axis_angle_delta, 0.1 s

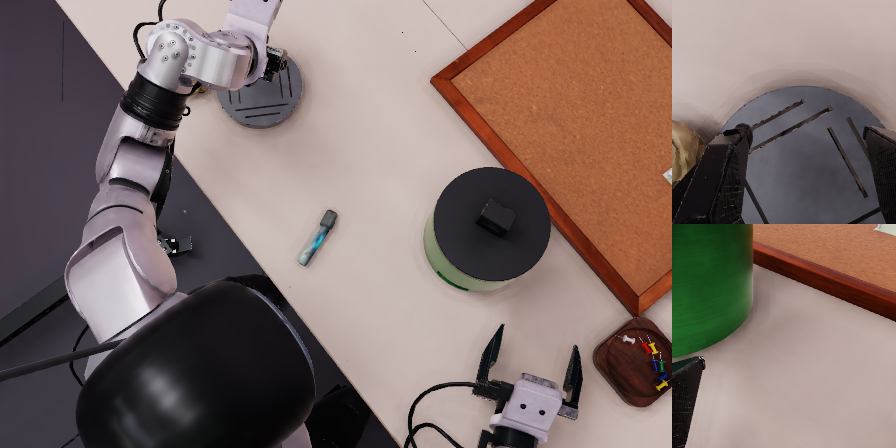R 315 -153 46, 82 53 -21, 56 -82 9, 82. L 279 337 61, 43 28 -86, 53 -85 -1, 45. Camera 97 -49 931, 13 17 -98, 79 -61 0

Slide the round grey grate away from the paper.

left position: 0.1 0.3 0.0; rotation: 0.76 0.20 0.62 0.3; gripper: 4.4
